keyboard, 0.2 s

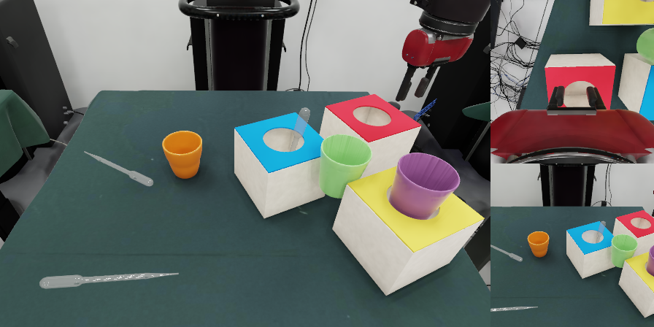R 295 270 497, -5 100 -2, -91 -5 -41, 30. Camera 458, 2 66 75, 100 -2 0

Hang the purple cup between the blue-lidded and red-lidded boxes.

> a3 r11 s56 k1 j2 x2
